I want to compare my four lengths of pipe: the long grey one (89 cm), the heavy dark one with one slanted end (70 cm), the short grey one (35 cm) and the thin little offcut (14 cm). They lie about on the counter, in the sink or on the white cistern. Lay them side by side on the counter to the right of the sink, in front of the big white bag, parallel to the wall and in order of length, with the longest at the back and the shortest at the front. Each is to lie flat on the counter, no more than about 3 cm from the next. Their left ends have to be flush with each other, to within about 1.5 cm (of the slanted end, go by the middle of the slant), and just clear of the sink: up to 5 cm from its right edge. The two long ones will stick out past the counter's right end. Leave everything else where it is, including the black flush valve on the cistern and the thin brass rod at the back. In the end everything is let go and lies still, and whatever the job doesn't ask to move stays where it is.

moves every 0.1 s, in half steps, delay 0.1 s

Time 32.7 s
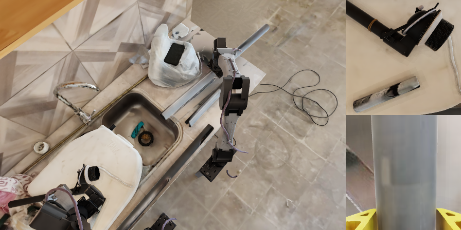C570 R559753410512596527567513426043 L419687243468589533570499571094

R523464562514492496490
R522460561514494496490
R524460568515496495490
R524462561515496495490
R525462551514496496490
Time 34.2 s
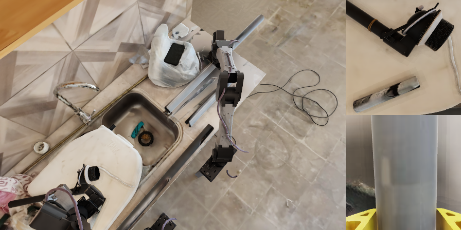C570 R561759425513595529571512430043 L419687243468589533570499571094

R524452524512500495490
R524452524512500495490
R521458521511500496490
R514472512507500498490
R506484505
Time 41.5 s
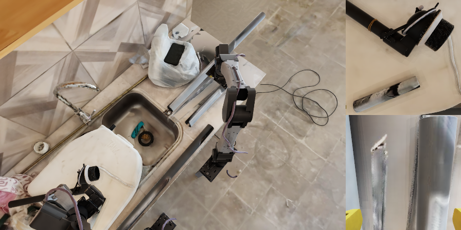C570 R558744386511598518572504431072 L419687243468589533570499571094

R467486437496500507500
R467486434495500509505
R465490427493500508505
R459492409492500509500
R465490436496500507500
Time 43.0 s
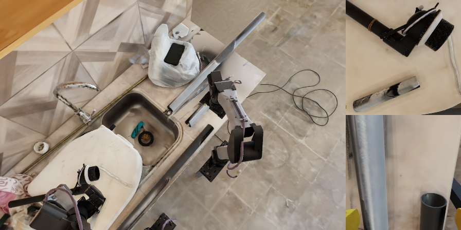C570 R547740344507600506574499433078 L419687243468589533570499571094

R467500406491502508500
R473498437493504508500
R474506438493506508500
R475516425489504506500
R475516428489504506500
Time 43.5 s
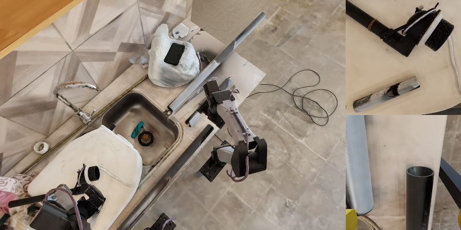C570 R544739331505600502575498433081 L419687243468589533570499571094

R480530446492506506500
R483550462493506505500
R486562470493504505500
R489562480495504503500
R490558484495502503500
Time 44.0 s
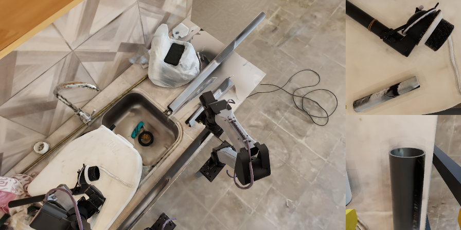C570 R542748323504600500574497433081 L419687243468589533570499571094

R493552484493502502500
R493542484493500502500
R493536484493500502500
R492532485493500502500
R493530484493500502500
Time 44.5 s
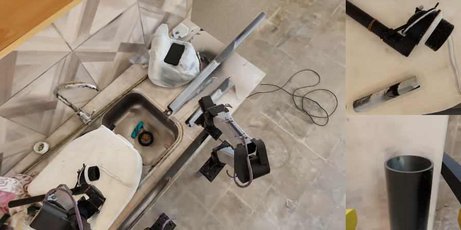C570 R542755323504600500574498432081 L419687243468589533570499571094

R493526484493500502500
R493522484493500502500
R492522485493500502500
R493524486495500503500
R492524485493500502500
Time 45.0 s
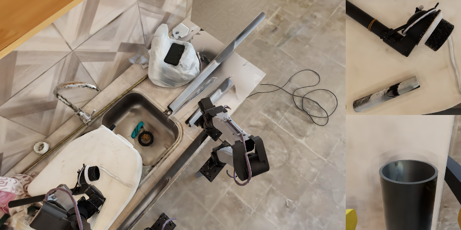C570 R542759322504600500574497432081 L419687243468589533570499571094

R493518484493500502500
R492512485493500502500
R493508486495500503500
R493508486495500503500
R492508488495500503500
R492508488495500503500
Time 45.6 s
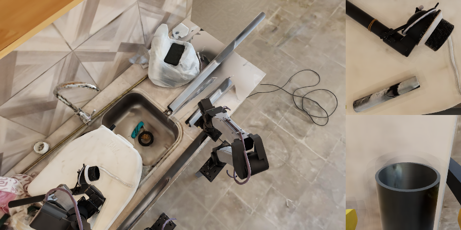C570 R542761322504600500574497432081 L419687243468589533570499571094

R494506489
R495504493
R495502496
hold
hold
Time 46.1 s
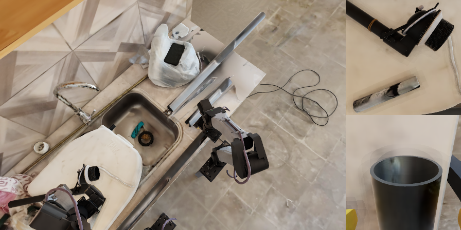C570 R541762321502600497574496432081 L419687243468589533570499571094

hold
hold
R502500501500500500460
R500500500500500500460
R500500500500500500460
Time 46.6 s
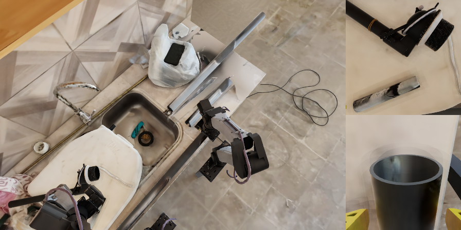C570 R541762321502600497573496432051 L419687243468589533570499571094

R502500501500500500460
R500500500500500500460
R500500500500500500460
R500500500500500500460
R509484511
R516468522
R529450546
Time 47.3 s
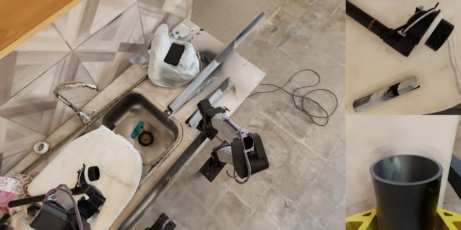C570 R541762320503600496573496432040 L419687243468589533570499571094

R540436574507496501490
R544442599513492503490
R550456604514490502490
R552468593511492499490
R556472588511490499490
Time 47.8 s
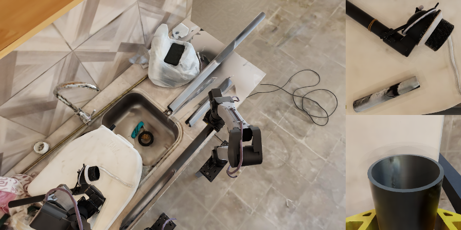C570 R549757328502600492572493431040 L419687243468589533570499571094

R561470592513492500490
R564468592513492500490
R565468593513492500490
R566468591513492498490
R566470589513492498490
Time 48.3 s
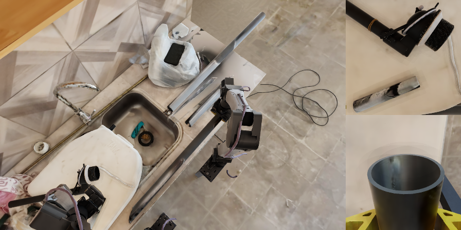C570 R560756342500600492572494431040 L419687243468589533570499571094

R569468588513492498490
R573468590513492498490
R572466588511494496490
R573466587511494496490
R574468582511494496490
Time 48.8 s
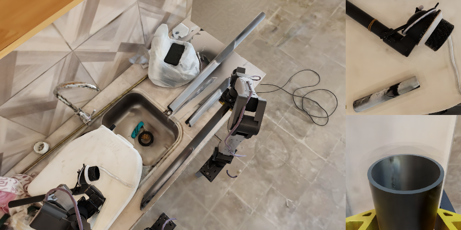C570 R571756357499600493573495431040 L419687243468589533570499571094

R570468576511494496490
R551470554510494495490
R543480545510496495490
R540488540510496495490
R543492542510496495490
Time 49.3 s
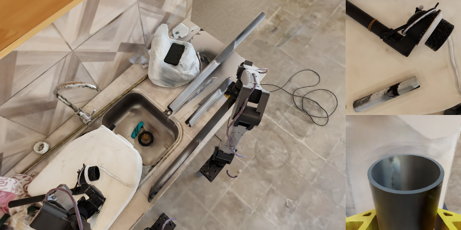C570 R578757365499600493573496432040 L419687243468589533570499571094

R537494534510496495490
R531492532512496495490
R528488529514496493490
R528488526514496493490
R530488523511496491490
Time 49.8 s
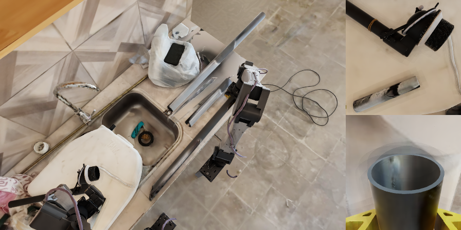C570 R580761367497600492573497432040 L419687243468589533570499571094

R530492518509498489490
R531496516509498489490
R531498516509498489490
R529496515508498491490
R529496515508498491490
R529496515508498491490
R529496515508498491490
R529496515508498491490
R529496515508498491490
R529496515508498491490
R529496515508498491490
R510494506505498494490
R490494497503500497490
R493494496503500497514
